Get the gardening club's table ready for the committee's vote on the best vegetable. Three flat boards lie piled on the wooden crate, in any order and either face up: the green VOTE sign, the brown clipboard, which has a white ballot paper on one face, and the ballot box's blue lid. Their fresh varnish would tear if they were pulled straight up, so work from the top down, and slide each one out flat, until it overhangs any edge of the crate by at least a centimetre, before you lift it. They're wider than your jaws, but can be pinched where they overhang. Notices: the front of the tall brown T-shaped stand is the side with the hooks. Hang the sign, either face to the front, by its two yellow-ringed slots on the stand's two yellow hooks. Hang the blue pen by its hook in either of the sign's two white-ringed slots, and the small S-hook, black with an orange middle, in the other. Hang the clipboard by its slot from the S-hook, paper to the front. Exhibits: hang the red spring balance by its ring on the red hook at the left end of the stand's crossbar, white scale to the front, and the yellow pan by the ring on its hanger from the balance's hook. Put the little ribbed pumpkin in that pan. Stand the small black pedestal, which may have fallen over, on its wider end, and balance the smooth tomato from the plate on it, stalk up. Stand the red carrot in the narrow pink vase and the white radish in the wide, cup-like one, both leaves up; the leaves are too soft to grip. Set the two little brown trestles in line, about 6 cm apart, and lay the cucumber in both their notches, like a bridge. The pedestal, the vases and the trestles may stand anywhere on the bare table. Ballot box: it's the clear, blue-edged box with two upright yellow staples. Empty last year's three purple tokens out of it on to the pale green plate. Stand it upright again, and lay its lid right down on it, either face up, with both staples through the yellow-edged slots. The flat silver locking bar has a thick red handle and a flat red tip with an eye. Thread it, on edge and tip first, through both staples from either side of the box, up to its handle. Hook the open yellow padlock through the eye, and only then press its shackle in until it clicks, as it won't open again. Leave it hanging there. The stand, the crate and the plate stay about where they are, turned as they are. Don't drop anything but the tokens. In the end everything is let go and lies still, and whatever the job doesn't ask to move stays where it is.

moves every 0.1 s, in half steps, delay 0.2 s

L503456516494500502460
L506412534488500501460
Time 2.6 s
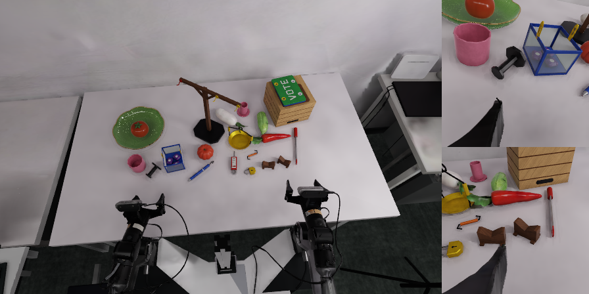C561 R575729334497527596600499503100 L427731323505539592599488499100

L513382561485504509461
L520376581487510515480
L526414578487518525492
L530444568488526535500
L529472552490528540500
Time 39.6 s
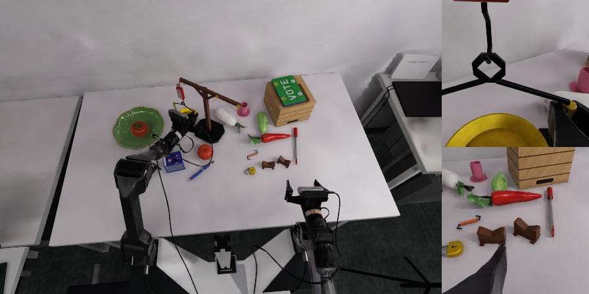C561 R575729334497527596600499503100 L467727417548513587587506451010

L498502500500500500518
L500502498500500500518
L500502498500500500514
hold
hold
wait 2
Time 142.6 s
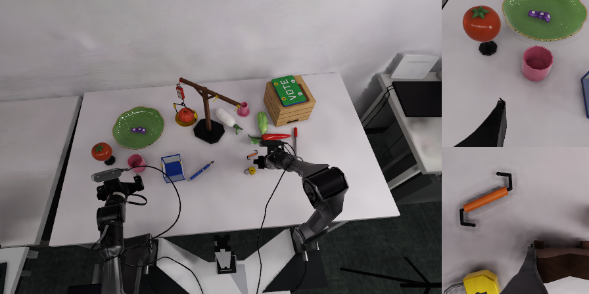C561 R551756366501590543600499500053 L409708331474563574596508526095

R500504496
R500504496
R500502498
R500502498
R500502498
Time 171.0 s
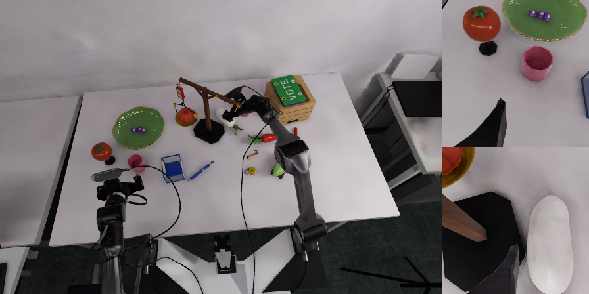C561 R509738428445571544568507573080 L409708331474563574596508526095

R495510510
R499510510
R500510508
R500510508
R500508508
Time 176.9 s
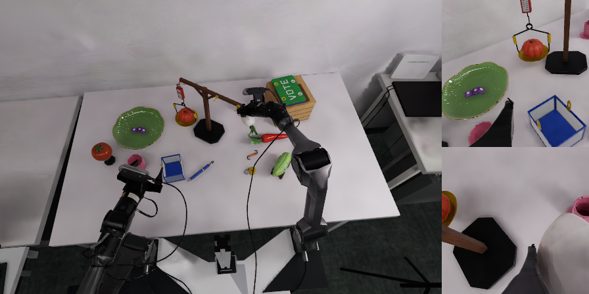C561 R526724418456563564590527535052 L435695339516532594592531474082

R543478438487526521490 L543476486520524505500
R536480434483524523490 L545476486522524505500
R528482425479524525490 L549474487524526505500
R522486435481520523490 L543480488522522503500
R510486430477518525490 L549480489524524503500
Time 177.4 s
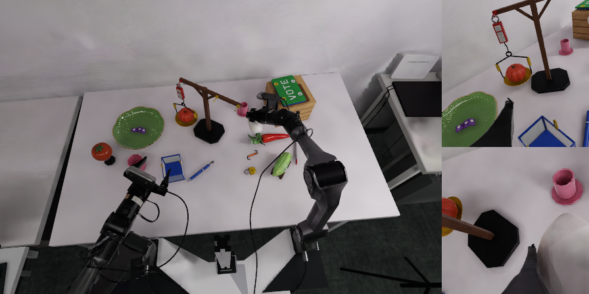C561 R534719404459564564590541516052 L443690337531520593584539463082

R500486424473516527490 L557480491526526503500
R497488438477512523490 L548486493522522501500
R485484437475508525490 L554492495524522503500
R476480435471504526490 L562496497526522503500
R477484443475504521490 L554500497522518503500
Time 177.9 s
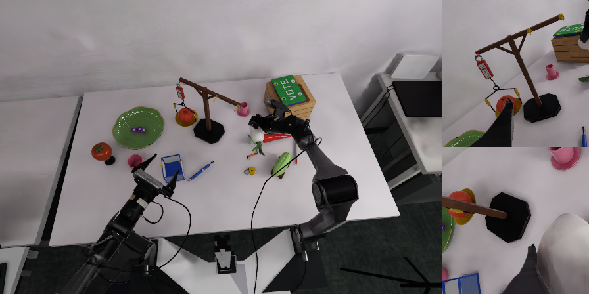C561 R534715389455568558583556499052 L452685337545505589577548458082

R467480442471500520490 L556504499524516503500
R457474442469498520490 L560512501524514501500
R459474450473496519490 L550514503522510501500
R451466449473492519490 L538518504522504501500
R445462449471490518490 L536522502522504501500
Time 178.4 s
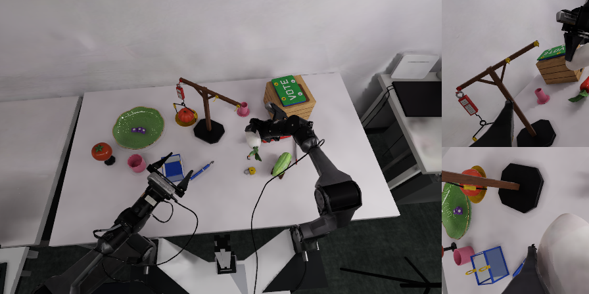C561 R528711378447571545575565486052 L464686337559493581569557455082

R447464451471490516490 L534522498520506501500
R441468453469490512490 L520514497512504501500
R437472452467488508490 L508506496506502498500
R434476454468488506490 L504506494
R430480464472494504490 L502508494
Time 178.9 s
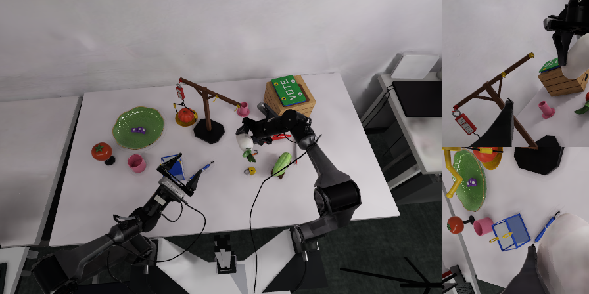C561 R519704369438572531570569480052 L470689339560484578568563461082

R423482476478500503490 L502510494
R417484483480504501490 L502510494
R440492491486504499490 L502508496
R445506479484504497490 L500504498
R440516467482502493490
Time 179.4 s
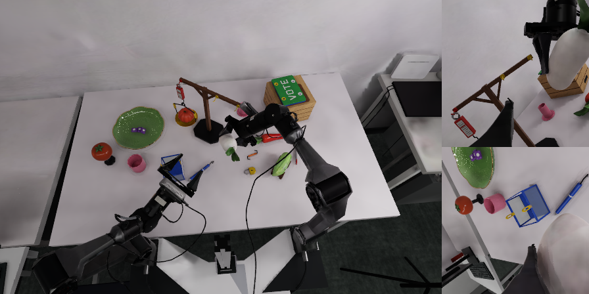C561 R502696362434574516568567471052 L470689338561482577567563461082

R434518460482504493490
R448516469486504493490
R453514481492508498490
R456512494498512502490
R458512500500514502490
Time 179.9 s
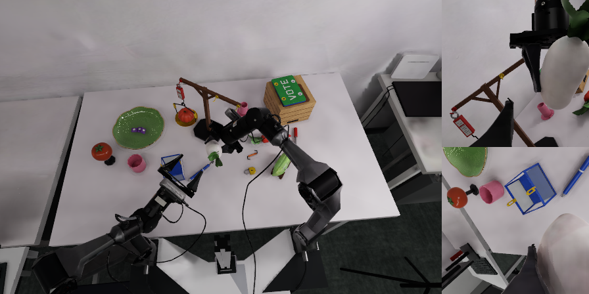C561 R491697355437577509570561464052 L470689338561483577567563461082

R462512502502512502490
R470516500500510502490
R476514503500510502490
R478514503500508500490
R480516503500508500490
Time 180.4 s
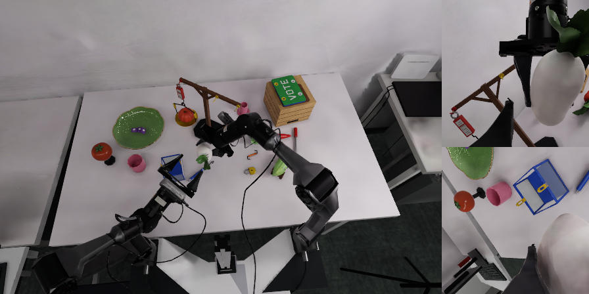C561 R483698353437577514567562459052 L470689338561483577567563461082

R482516501500508500490
R482514503500508502490
R486514503
R492512504
R496512504
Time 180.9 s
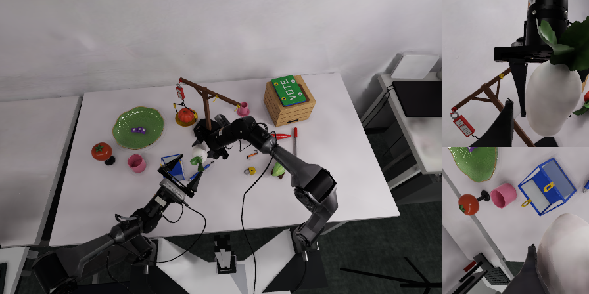C561 R479698353437576517564563456052 L470689338561483577567563461082

R498512504
R500512504
R500512506
R500512504
R500508504
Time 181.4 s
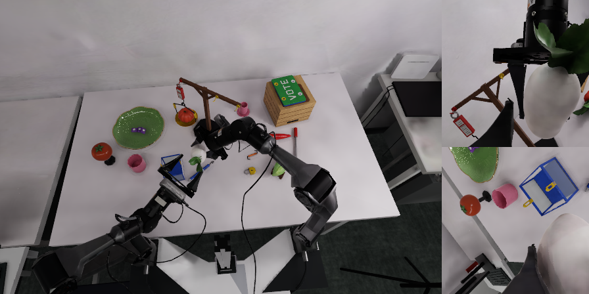C561 R478699353437576518564563456052 L470689338561483577567563461082

R500504502
hold
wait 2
L507500514498504500500
L515500527498506498500
L515498523498506496500
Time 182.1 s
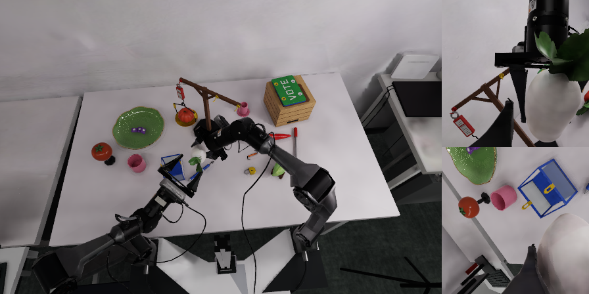C561 R478700353437576518564563455052 L470689338561483577567563461082

L519490521500506496500
L517484523
L517484525
L511486517
L511488515
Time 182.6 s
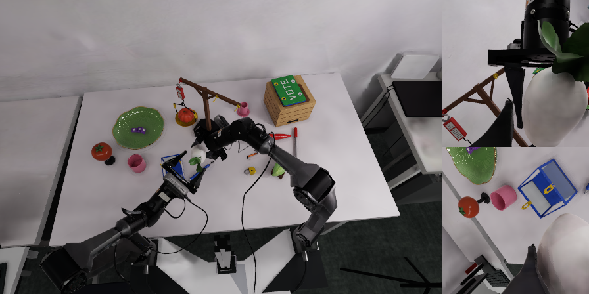C561 R478700353437576518564563455052 L473691342564485576566562457082

L511488517
L513486517
L513484517
L511486515
L507488512
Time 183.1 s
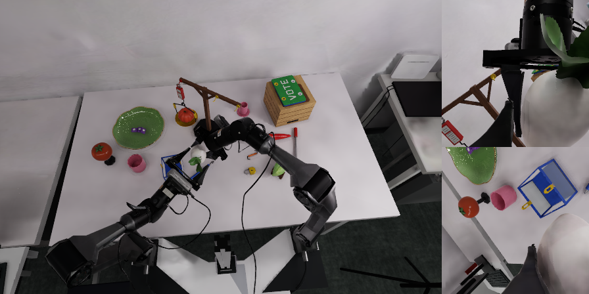C561 R478700353437576518564563455052 L476691345564486576565562457082

L506488508
L504488506
L502488504
L502490504502500498460
L502490504502500498460
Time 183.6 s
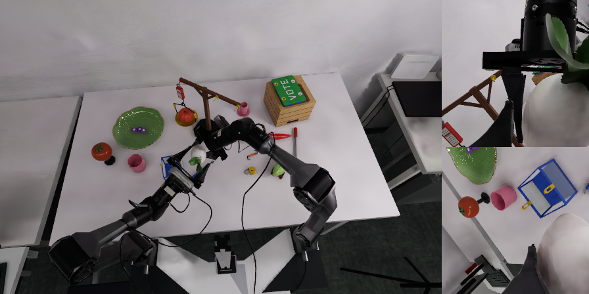C561 R478700353437576518564563455052 L477691346564486576565562457082

L502492504502500498460
L504496502502502498460
L504496500502502498460
L502496500500500498460
R498498498 L502496498
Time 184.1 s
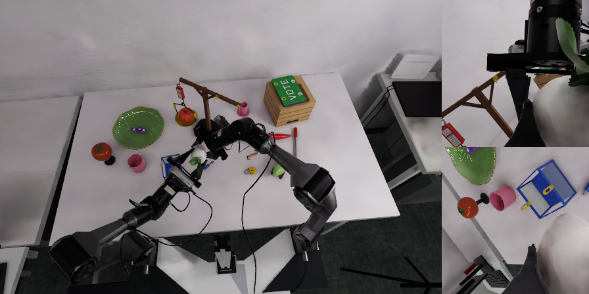C561 R478700353438576518564563455052 L477690347563485576566562458054

L502496498
L502496498
L502496498
L502496498
L502496498
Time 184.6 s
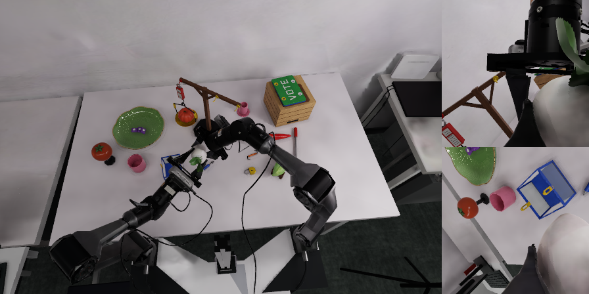C561 R478700353438576518564563456052 L477690347563485576566562458054

hold
hold
hold
hold
R498498500500500500518
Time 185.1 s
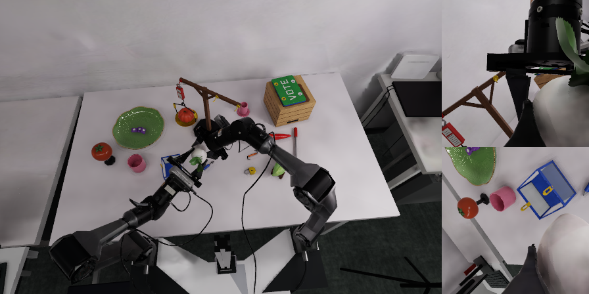C561 R478700353438576518564563456052 L477690347563485576566562458054

R498498500500500500518
R498498500500500500512
R502500504 L492506502
R504500504 L492508504
R504500504 L494508504
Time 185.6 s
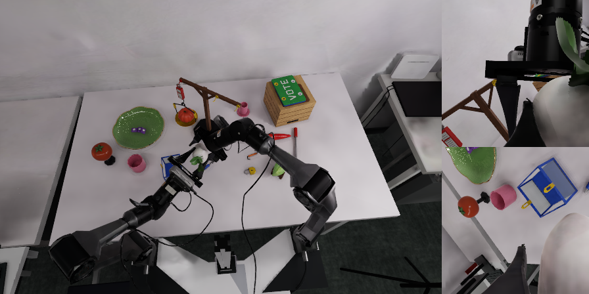C561 R478700353437576517564563455068 L478689346564483575567561457054

R520484501 L494508502
R534468498 L494508502
R546454495 L496508502
R553444491 L498506500
R538460492
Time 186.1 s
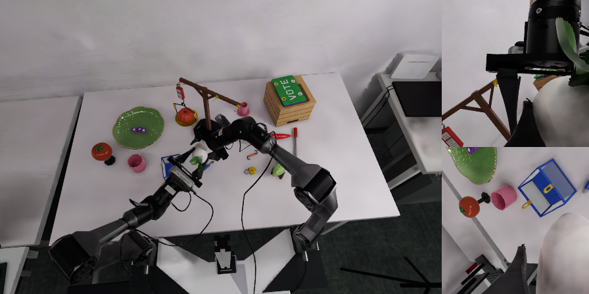C561 R479699353438576517564563455068 L478689347564483575567561457054

R524480493
R512494495
R508496496
R508496496
R508496496
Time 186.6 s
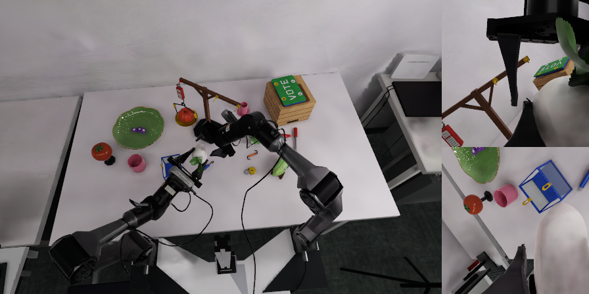C561 R484692352437576518563563455068 L477689347563484576566561457054

R506496496
R504498498
hold
hold
hold
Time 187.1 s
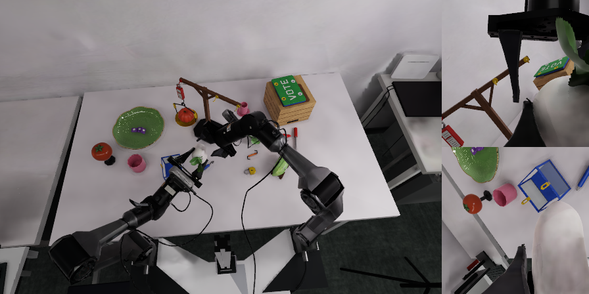C561 R485691352437576518564563455068 L477689347563484576566562457054

hold
R527500512510500497500 L477500515494492500490
R557500523518502493500 L454502528486484499490
R563500525520502493500 L450502529482482497490
R570500530525504491500 L450502529480482495490
R574502530529504490500 L448498531482482493490
R582502533531504488500 L442496533480480493490
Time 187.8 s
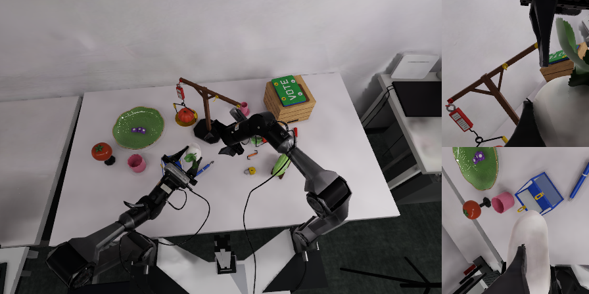C561 R493691354439576523565564459068 L471691349557489581569559459054

R561502527525502489500 L459494524486484493490
R563504523525502487500 L461496522486484493490
R573506520525502485500 L455498524486482491490
R585506521529504484500 L442500527484478491490
R565504518523502487500 L457498522486484491490
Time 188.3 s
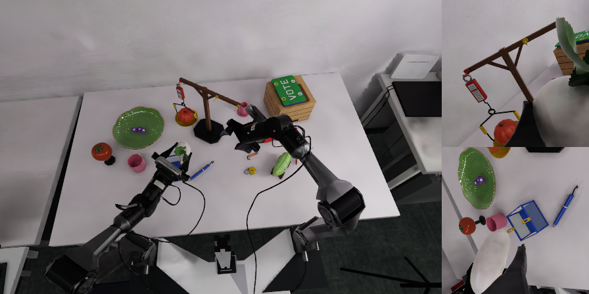C561 R507691358445575536569565468068 L461692354547497588576553462054

R565504516525502485500 L457498520486484491490
R573508512525502483500 L453500521487482489490
R586510511527502479500 L445502523485478489490
R563506512521502483500 L461500518490484491490
R564508508521502481500 L459502518488482491490
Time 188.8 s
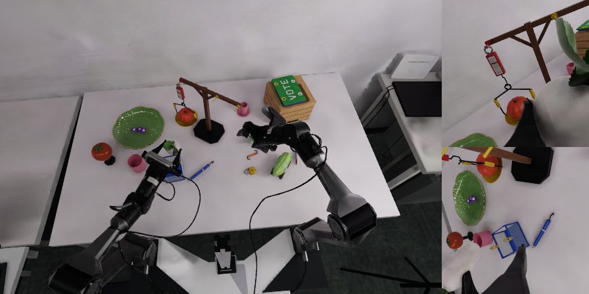C561 R523692359452574548574563476068 L451694358534505594583546468054

R570510504523502479500 L451504519489480487490
R584514501525502475500 L441508523485476487490
R588516497527502473500 L437510523485474485490
R589518493526502471500 L437514525485474485490
R583516493524500471500 L439516525485476485490
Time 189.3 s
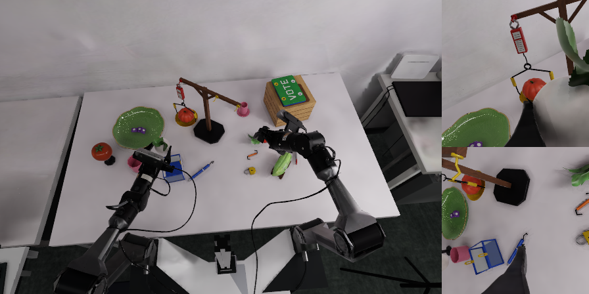C561 R538695359463572559581556484068 L441696360521512597589539476054

R583518489524500469500 L437520525485474483490
R583520485524500467500 L435524522485474483490
R577520484522500469500 L439524521485476485490
R575522482520500467500 L435528520485474483490
R575526478518502463500 L433528522487472483490
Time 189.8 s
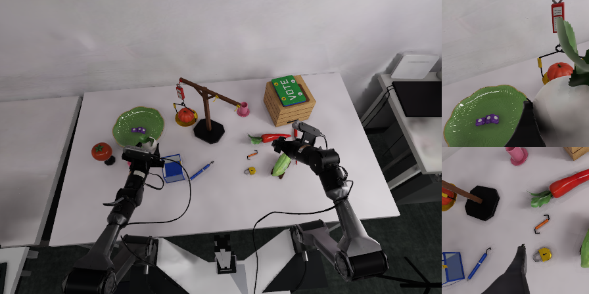C561 R555699355476568569590541490068 L429700363505520598595528490054

R569524480516502467500 L439526521489476485490
R569526476514502465500 L433530518489474483490
R565526476514500465500 L431530518489474483490
R559524475512500465500 L435530516489476485490
R551520481510500468500 L445526513491480485490
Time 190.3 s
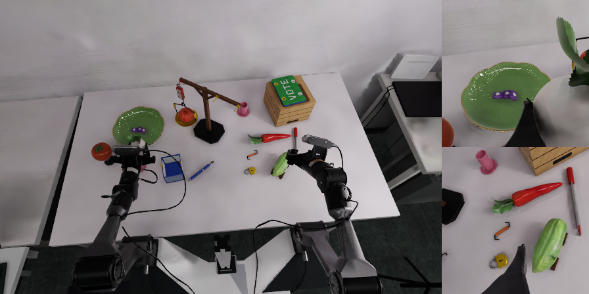C561 R569704349491565576597522492068 L416706366489529595598518505054

R541516486507500474500 L455522512495482488490
R533512490507500478500 L465518510497486490490
R524510493507498482500 L469512510496488494490
R520508495505500486500 L473506511498490494490
R518506497505500488500 L477502511500492496490
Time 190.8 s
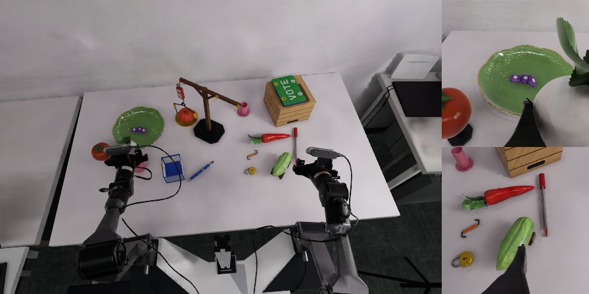C561 R578708344502561579600506493068 L407712367480536591598511517054

R516504499505500488500 L479504509500492496490
R516504499505500488500 L479504509500492496490
R516504499505500488500 L479502509500492494490
R514504499503500490500 L483500509500494496490
R510500503502498492500 L487496509
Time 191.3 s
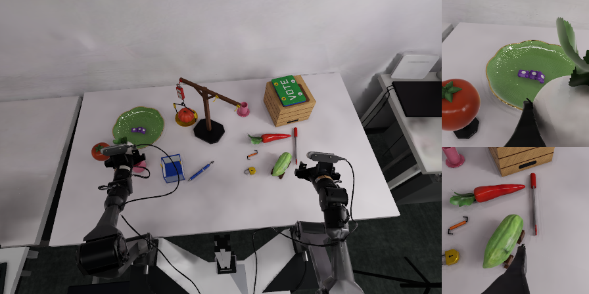C561 R581709342506560580600500492068 L403715367476538589597509522054

R508498504 L493494510
R504498506 L496494508
R500498506 L496494508
R500498506 L496496508
R500498504 L496496506
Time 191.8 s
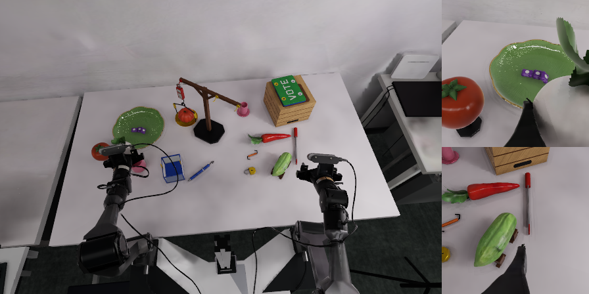C561 R582710341508559580600496493068 L402715367475539589597508523054

L498498504
hold
hold
hold
hold
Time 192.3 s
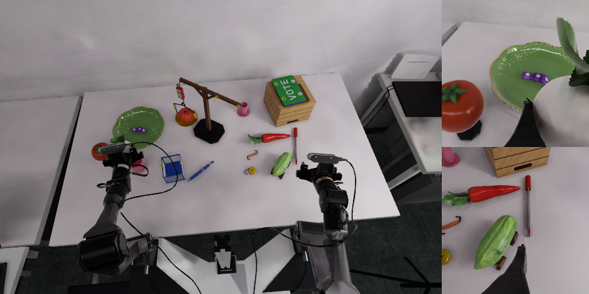C561 R582709342508558581600496493068 L402714369475538589597508524054

L502520500502500500490
L504536500504500502490
L504550500
L502558496
L504556496
L504548496
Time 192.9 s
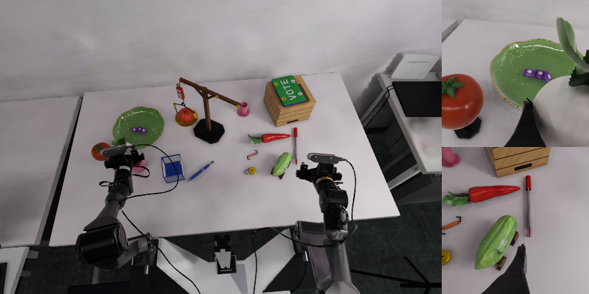C561 R582709342508558581600496493068 L401720369474537589597508525054

L504540496
L506532496
L506528496
L506524496
L506520496
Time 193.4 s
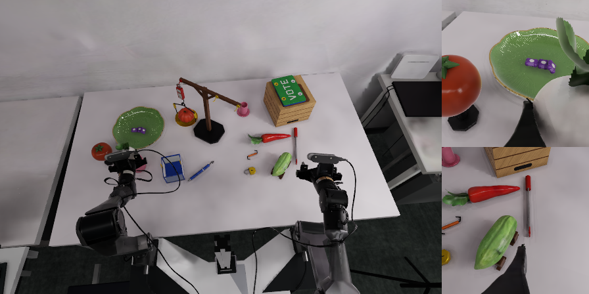C561 R582709342508558581600496493068 L401728369474537589596508525054

L506520494
L506520494
L506522494
L506516494
L506510492
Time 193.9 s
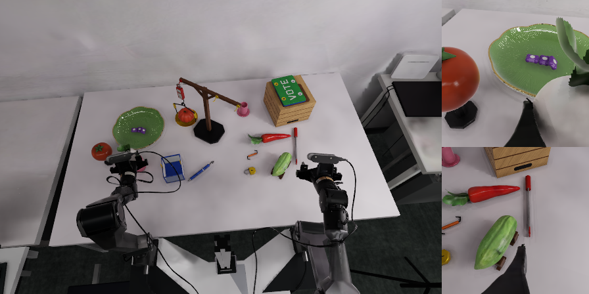C561 R582709342508558581600496493068 L401732369474536589596508525054

L506506492
L506506492
L506506492
L506506494
L506504494
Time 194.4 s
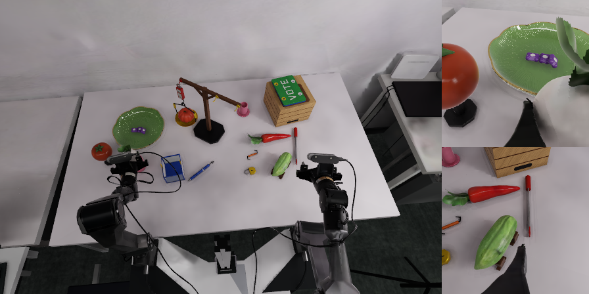C561 R582709342508558581600496493068 L401733369474536589596508525054

L504502498
hold
hold
L502500500500500500524
L500500500500500500524
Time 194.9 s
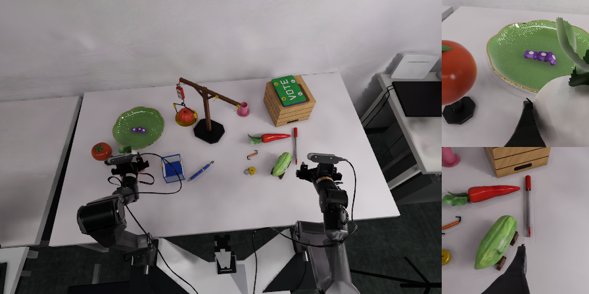C561 R582709342508558581600496493068 L401733369474536589597508525054

L500500500500500500520
hold
hold
hold
hold
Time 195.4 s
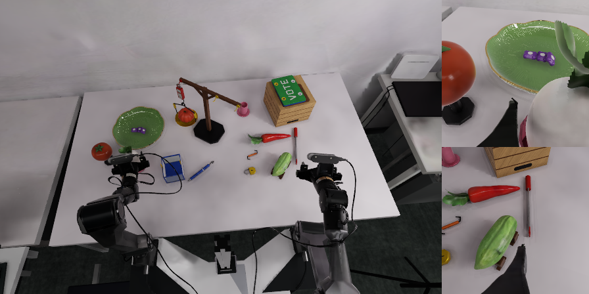C561 R582709342508558581600496493068 L402733369474536590597508524076

L501496488
L505492476
L508484462
L510480457
L508484462
L508488468
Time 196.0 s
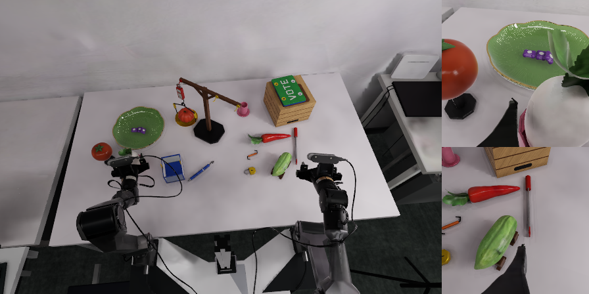C561 R582709342508558581600496493068 L403732365474536590597508524076

L506490472
L505492476
L505492478
L505494480
L505494480
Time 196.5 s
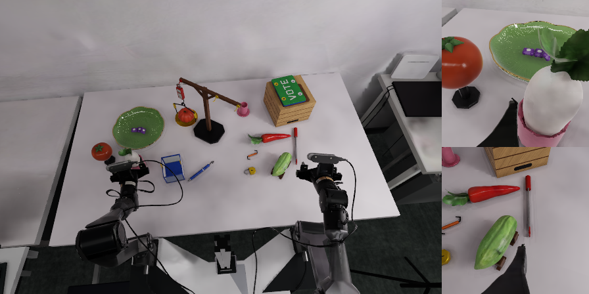C561 R582709342508558581600496493068 L404729359474536590597508525076

L505494482
L505494484
L503496488
L502500494
L502500496
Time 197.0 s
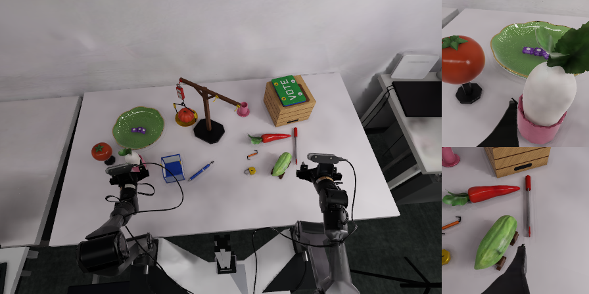C561 R582709342508558581600496493068 L405728356474536590597508525076

hold
hold
R495498516494488492500 L503482486494500498500
R490496532489476481500 L503464476490498497500
R487492545485466473500 L504452466486498497500
R485488551486464471500 L504448464484498497500
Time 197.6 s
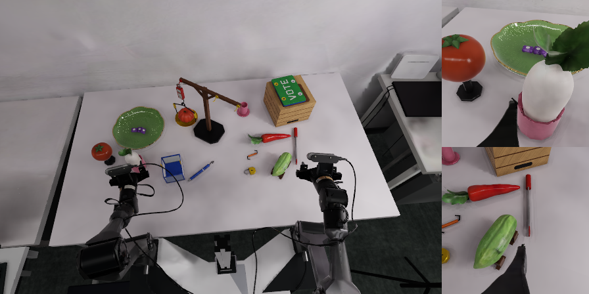C561 R582710343507560580600494496068 L405726354474537589597508525076

R485490553486462469500 L506450456482498495500
R483494555486462469500 L507454450478496493500
R483500555486460469500 L505458444474494493500
R481502555486460469500 L503462438472492494500
R481506553486460471500 L504464428472492494500
